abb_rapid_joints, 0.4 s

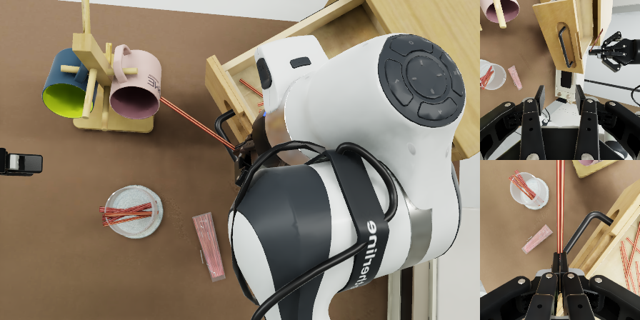R joints -4 23 19 -62 8 85 -50, 629 -197 372, -6 28 -96, 91 -39 -17, 3. L joints -3 5 -12 -97 -60 107 4, 592 68 402, 5 -86 -50, 3 -50 86, 44. Camera 553 -140 1010, 10 -8 -99, 5 -99 9
T_ROB_R: MoveAbsJ [-4.2,23.2,18.7,-62.1,8.2,85.0,-50.4], vmax, fine, tool0;
T_ROB_R: g_MoveTo 3.2;
T_ROB_L: MoveAbsJ [-2.6,5.1,-12.2,-97.3,-60.1,107.4,3.6], vmax, fine, tool0;
T_ROB_L: g_MoveTo 44.4;

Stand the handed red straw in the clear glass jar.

T_ROB_R: MoveAbsJ [-3.5,18.9,22.5,-71.2,9.6,93.4,-61.9], vmax, fine, tool0;
T_ROB_R: g_MoveTo 0.0;
T_ROB_L: g_MoveTo 44.8;
